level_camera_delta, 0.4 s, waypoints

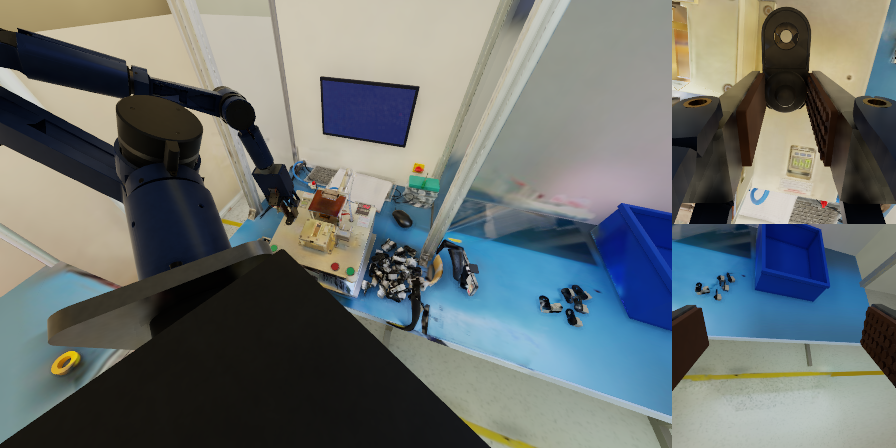R 615 54 -157, 54 63 56, 84 -38 -39, 75. L -146 512 525, 17 98 11, -96 14 24, 23. Base. Head 45 47. Camera 753, 0 73 68, 100 0 0

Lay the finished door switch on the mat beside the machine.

R500500500500500500500 L372569552476481484477 B500500500
